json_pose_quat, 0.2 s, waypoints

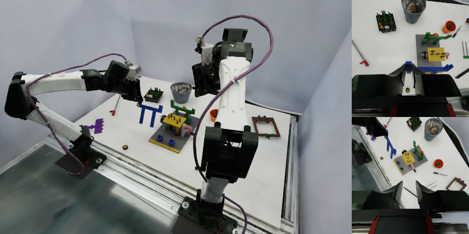R 264 -148 340, 38 69 -62, 86 -50 -2, 40. L 285 172 202, 83 -10 -55, -4 -99 12, 18. Camera -290 -340 692, 68 37 -63, 47 -88 -1
{"right": {"position": [0.264, -0.148, 0.340], "rotation": [0.226, -0.783, -0.444, -0.374], "gripper": 0.040}, "left": {"position": [0.285, 0.172, 0.202], "rotation": [0.061, 0.880, 0.008, 0.471], "gripper": 0.018}}

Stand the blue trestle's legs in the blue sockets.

{"right": {"position": [0.243, -0.108, 0.335], "rotation": [0.278, -0.794, -0.456, -0.290]}, "left": {"position": [0.288, 0.151, 0.247], "rotation": [0.082, 0.829, -0.036, 0.552], "gripper": 0.000}}
